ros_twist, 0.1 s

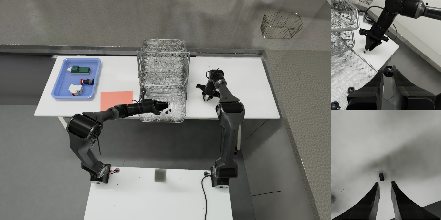R 442 -264 38, -1 3 -100, -49 -87 -2, 16. L 306 -18 179, 29 -94 -20, -75 -35 56, 14. Camera -161 -27 978, 48 1 -88, 3 -100 0

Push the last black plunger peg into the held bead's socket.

right_twist: {linear: {x: -0.007, y: 0.015, z: -0.024}, angular: {x: -0.01, y: 0.04, z: 0.05}}
right_gripper: {position: 0.016}
left_twist: {linear: {x: 0.000, y: 0.000, z: 0.000}, angular: {x: 0.00, y: 0.00, z: 0.00}}
left_gripper: {position: 0.000}
